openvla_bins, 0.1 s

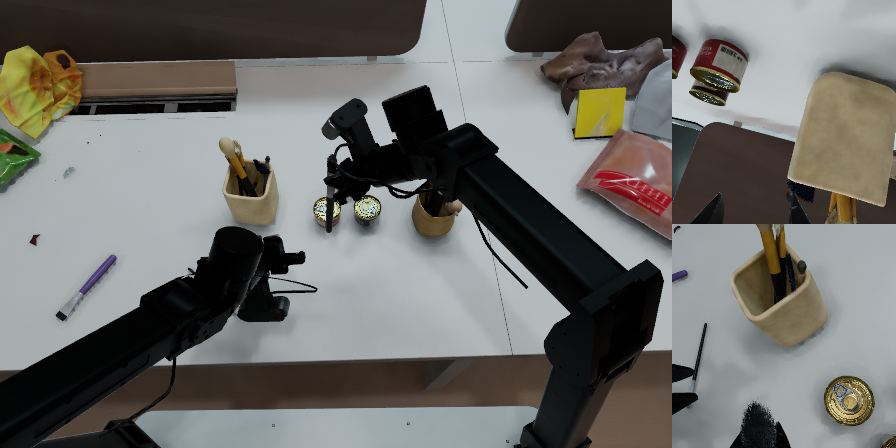R -5 -70 764, -73 11 67, 54 -51 67, 10. L -111 25 793, 23 -38 90, -96 6 27, 29. Camera 849, 0 -45 -89

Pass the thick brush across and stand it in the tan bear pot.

136 124 123 133 134 134 0 120 132 130 118 126 120 87
